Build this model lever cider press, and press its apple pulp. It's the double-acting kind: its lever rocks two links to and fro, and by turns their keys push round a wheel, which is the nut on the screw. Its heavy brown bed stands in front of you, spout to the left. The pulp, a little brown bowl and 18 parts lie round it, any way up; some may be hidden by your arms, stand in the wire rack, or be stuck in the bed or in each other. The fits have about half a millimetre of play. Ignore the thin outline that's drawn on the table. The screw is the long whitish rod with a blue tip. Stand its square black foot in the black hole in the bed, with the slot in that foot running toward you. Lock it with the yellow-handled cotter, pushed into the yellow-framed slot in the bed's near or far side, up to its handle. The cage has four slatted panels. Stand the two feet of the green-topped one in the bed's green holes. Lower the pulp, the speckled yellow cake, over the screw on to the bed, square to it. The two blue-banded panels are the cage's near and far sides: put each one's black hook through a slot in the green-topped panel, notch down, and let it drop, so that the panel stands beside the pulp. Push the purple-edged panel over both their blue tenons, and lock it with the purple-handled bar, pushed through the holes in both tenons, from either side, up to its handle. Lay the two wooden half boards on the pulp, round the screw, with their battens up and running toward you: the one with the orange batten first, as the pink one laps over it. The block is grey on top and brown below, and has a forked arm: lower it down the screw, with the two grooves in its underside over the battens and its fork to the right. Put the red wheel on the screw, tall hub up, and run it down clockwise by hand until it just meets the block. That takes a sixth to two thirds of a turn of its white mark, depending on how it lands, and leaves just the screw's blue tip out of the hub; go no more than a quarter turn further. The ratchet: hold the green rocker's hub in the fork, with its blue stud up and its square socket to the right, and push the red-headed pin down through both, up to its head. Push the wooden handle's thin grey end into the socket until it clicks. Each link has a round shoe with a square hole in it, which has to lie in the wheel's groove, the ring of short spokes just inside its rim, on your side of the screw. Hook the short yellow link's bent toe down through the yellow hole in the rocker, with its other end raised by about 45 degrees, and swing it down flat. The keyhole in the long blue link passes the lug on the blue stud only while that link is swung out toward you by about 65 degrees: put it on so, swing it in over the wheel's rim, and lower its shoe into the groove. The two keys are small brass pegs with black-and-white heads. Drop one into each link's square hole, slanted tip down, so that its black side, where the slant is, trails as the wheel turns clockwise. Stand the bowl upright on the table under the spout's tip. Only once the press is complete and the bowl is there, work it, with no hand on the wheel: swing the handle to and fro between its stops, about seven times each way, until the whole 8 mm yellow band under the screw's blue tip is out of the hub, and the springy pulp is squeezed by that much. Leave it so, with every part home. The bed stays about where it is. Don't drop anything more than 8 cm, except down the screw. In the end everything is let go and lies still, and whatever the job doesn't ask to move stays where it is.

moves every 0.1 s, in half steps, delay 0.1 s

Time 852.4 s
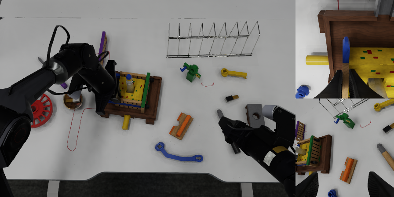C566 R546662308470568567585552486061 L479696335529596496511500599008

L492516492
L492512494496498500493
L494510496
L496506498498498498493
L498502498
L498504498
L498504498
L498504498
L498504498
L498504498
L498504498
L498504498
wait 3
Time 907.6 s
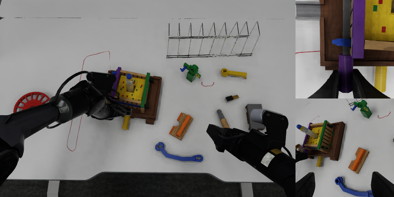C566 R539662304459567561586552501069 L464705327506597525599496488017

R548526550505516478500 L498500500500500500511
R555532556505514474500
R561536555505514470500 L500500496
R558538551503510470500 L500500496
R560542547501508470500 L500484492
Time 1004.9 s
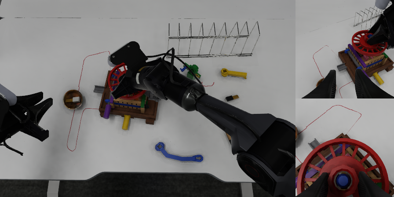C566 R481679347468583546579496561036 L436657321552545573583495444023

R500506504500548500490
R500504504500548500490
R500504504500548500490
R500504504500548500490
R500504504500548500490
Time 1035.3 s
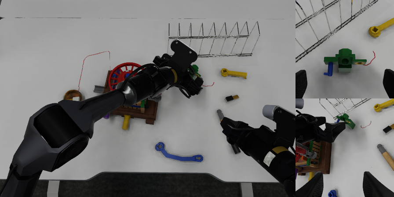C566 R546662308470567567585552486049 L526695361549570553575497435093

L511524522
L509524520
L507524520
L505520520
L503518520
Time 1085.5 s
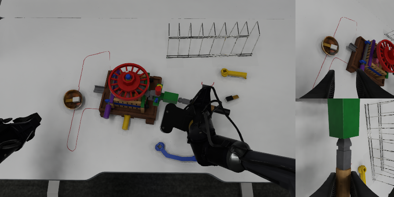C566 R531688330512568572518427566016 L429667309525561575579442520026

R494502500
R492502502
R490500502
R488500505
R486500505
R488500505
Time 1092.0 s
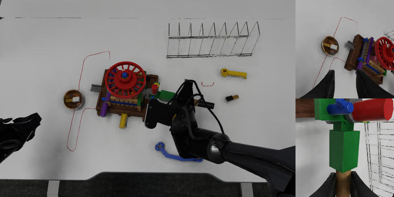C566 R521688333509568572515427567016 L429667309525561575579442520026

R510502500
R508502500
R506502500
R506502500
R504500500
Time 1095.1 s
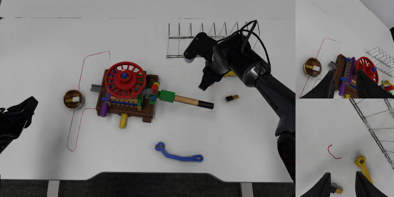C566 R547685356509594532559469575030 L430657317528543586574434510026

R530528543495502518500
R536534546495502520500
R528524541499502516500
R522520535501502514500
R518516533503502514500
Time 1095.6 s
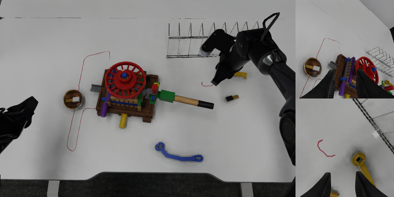C566 R555692360501597524564481574030 L430657317528543586574434510026

R514514533503502514500
R515512531505502512500
R511508530506500508500
R507504528506500506500
R505502528506500506500
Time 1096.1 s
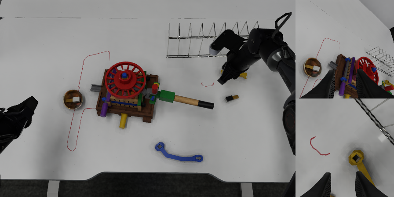C566 R559697361494598520567489574030 L430657317528543586574434510026

R505500528508500506500
R505500528508500506500
R505502528506502506500
R501498528508502504500
R499494524508500502500
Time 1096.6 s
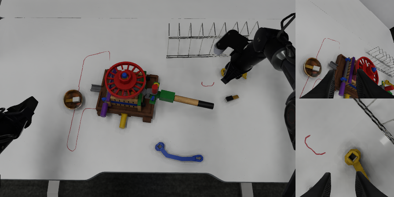C566 R561699362490598519568493573030 L430657317528543586574434510026

R495492522510498500500
R495490522510498500500
R495490522508500500500
R495492522508500500500
R495492520508500500500
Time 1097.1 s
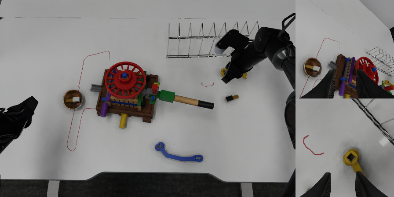C566 R562699363490598519568493573030 L430657317528543586574434510026

R497496514506500500500
R496498510
R496498508
R496498504
hold
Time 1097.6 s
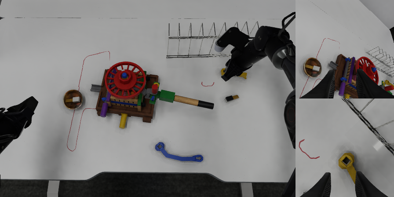C566 R561699365490597522568491573030 L430657317528543586574434510026

hold
hold
hold
hold
R500516506500500498516
R499530512502500498516
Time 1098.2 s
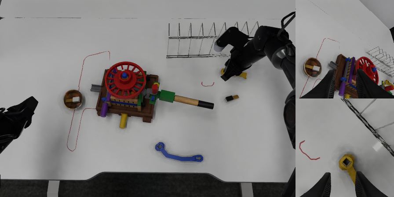C566 R561699365490597522568491573034 L430657317528543586574434510026

R499530512502500498507
R500530510
R500528506
R500526506
R500518502
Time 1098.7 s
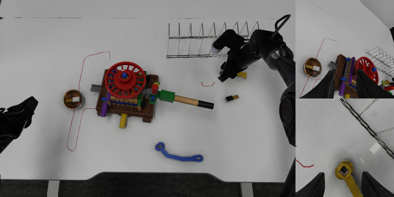C566 R561705368490597523568490572045 L430657317528543586574434510026

R498516502
R498514502
R498518502
R498518504
R500516502
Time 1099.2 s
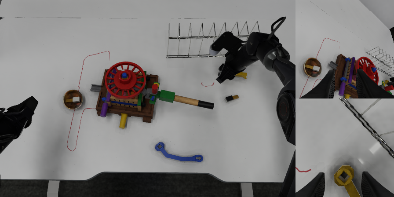C566 R560708368491597523568490573045 L430657317528543586574434510026

R500510502
R500504502
hold
hold
hold
R500500500500500500460
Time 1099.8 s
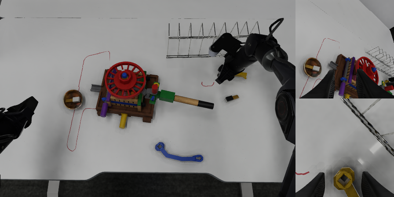C566 R560710369491597523568490572045 L430657317528543586574434510026

R500500500500500500460
R500500500500500500470
R500502500500500500481
R500500500500500500481
R500500500500500500481
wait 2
R500478498
R500458498
R480432501502496506490
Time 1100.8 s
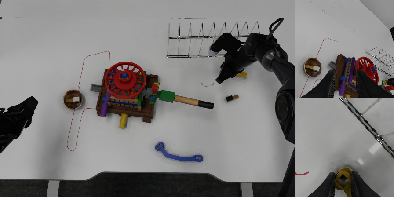C566 R560709369491597523568490572019 L430657317528543586574434510026

R460410502507494512490
R434396503511488520490
R414392502513484525490
R404396496513480529490
R399398491513478531490
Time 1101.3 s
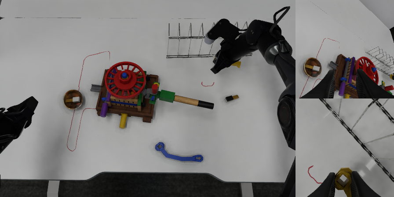C566 R549693371479594528565492575019 L430657317528543586574434510026

R397400483514478533490
R395402475512476534490
R404416468509476532490
R412428464505476530490
R422438464505478526490
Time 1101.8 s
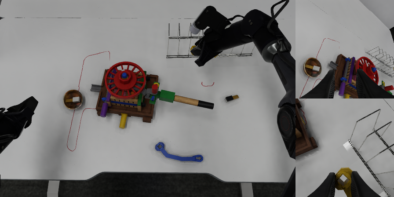C566 R527675368453583530554500584019 L430657317528543586574434510026

R426446457501478526490
R426450451499478526490
R430456447497478526490
R429466437493478526490
R431470433491478528490
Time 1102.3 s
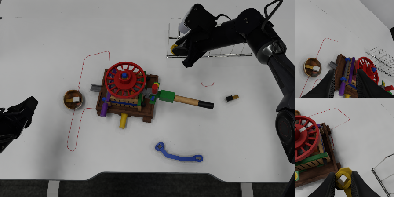C566 R513667361436573524543508590019 L430657317528543586574434510026

R437472435491480526490
R439476433491480526490
R443478435491480526490
R449480438491482524490
R464480452493486518490
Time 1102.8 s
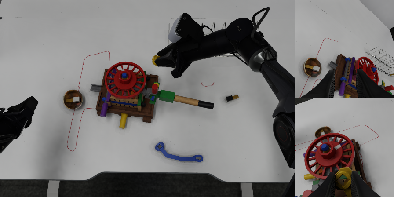C566 R502664351424563513532519593019 L430657317528543586574434510026

R472482457493488516490
R476484459493490514490
R476484461495490514490
R478484465495490512490
R482484467497490512490
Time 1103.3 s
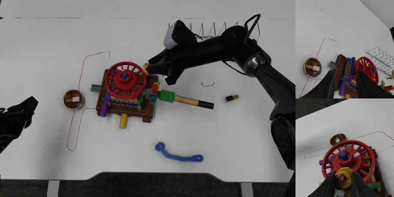C566 R496664345417556506525526593019 L430657317528543586574434510026

R485486469496492510490
R487488469496492510490
R487486471496492510490
R489484474496492510490
R491484478498492508490
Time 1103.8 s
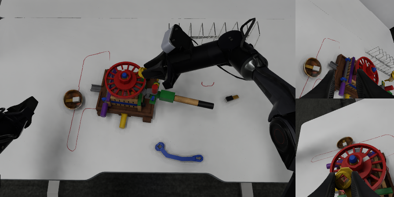C566 R494664342415553504522529593019 L430657317528543586574434510026

R495486480498494506490
R497488482498494504490
R497488484498494504490
R497488484498494504490
R497488484498494504490
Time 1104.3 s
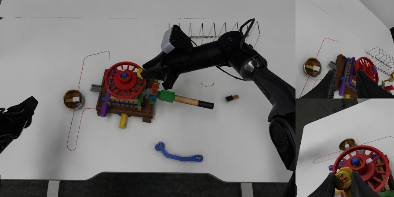C566 R493663341414551502520530593019 L430657317528543586574434510026

R499490486
R500492492
R500494496
hold
hold
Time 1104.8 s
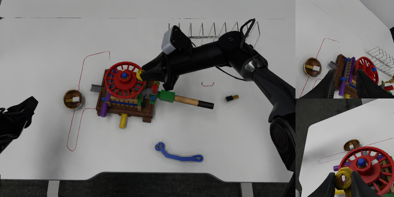C566 R493662340413550500518531593019 L430657317528543586574434510026

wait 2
R502506500498502498490
R504512502
R506518502496502496490
R506516504
R504514504
R502514504
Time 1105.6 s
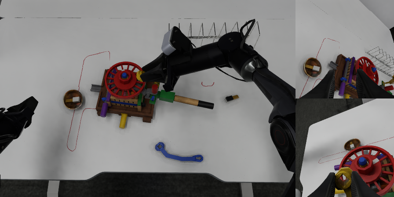C566 R493662339414550500518532593019 L430657317528543586574434510026

R502512504
R504512504
R504514504
R502512504
R502510502
R502510502
R502506502
R502504504
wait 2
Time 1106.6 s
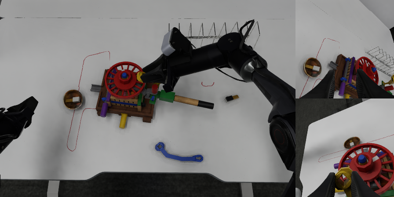C566 R493663339414551499519533593019 L430657317528543586574434510026

hold
hold
R502500502
R502502504
R502504502
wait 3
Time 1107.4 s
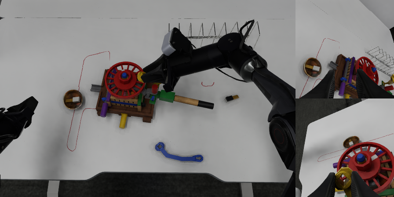C566 R493664340414551500519533592019 L430657317528543586574434510026

R500502500
R500506500
R500508500
R500508500
R498510502
R498514502
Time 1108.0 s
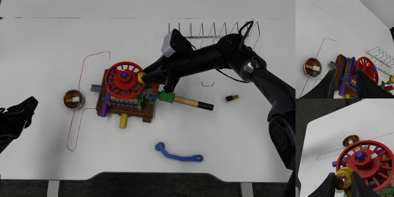C566 R494666340415552499519532593019 L430657317528543586574434510026

R498510502
R494508500500502494490
R488506499503502486490
R488504499503502486490
R488504499505500480490
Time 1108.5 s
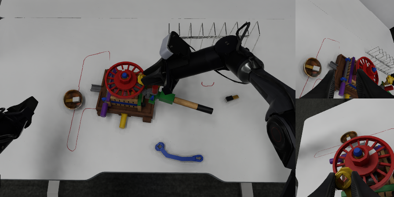C566 R493669340417555500521532593019 L430657317528543586574434510026

R488504499507500478490
R490502498507500482490
R490502498507502480490
R488504499507500478490
R490502500505500482490
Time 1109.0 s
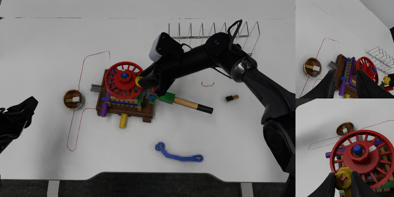C566 R491671339425566501524526594019 L430657317528543586574434510026

R490504500507502482490
R490506500507502478490
R490504498505502484490
R492504500507502482490
R490506500507500480490
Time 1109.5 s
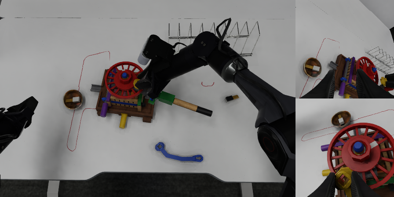C566 R490673339434575503527520594019 L430657317528543586574434510026

R490502502507500484490
R490504502507502482490
R490508502507502478490
R492506504505502484490
R492508504505502484490
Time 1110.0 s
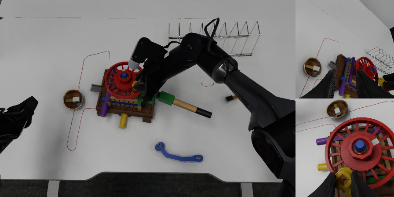C566 R488675338445583506529513595019 L430657317528543586574434510026

R490510502505502482490
R492508502505502484490
R492510500507500482490
R492512498507500478490
R494508498505500482490
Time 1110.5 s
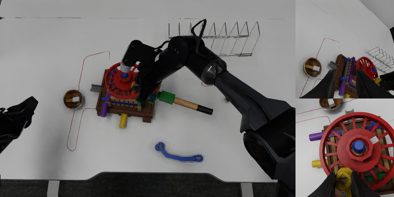C566 R487678338457590509531505595019 L430657317528543586574434510026

R494510500505500480490
R494512500505500478490
R494508498503500482490
R496504500504500490490
hold
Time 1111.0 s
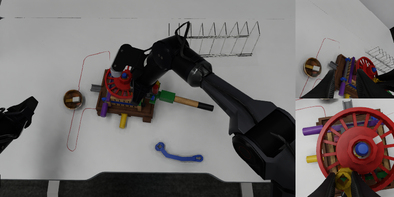C566 R486680338467594512531499595019 L430657317528543586574434510026

hold
hold
R500502500500500498515 L504478508505506514512
R498502500500500498515 L509456516507512528512
R500502500500500498512 L515458527506518536506
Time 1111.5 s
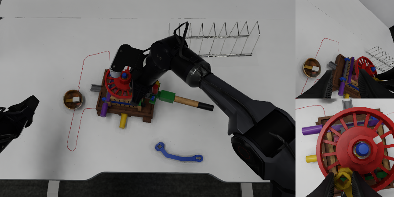C566 R486681339468594512531498595027 L431655318529543585576436507034

R498496498 L516472535502520540500
R506472494 L522492539500522540500
R516454493 L526504541500522540500
R526438493500502504500 L536514540500524540500
R532424495502504508500 L544520540502526538500
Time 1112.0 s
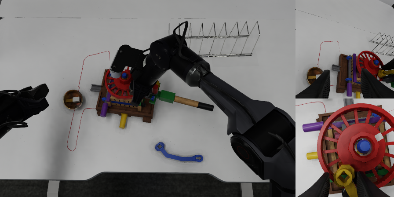C566 R488679338470595511530499595033 L435652324532551580590458491037

R544418500501510516500 L548524536504526534500
R552416504499514522500 L547524530503524530500
R550428500495514522500 L543520524505520526500
R552432498495516524500 L547520520507520522500
R554434494495518526500 L553522520507522522500
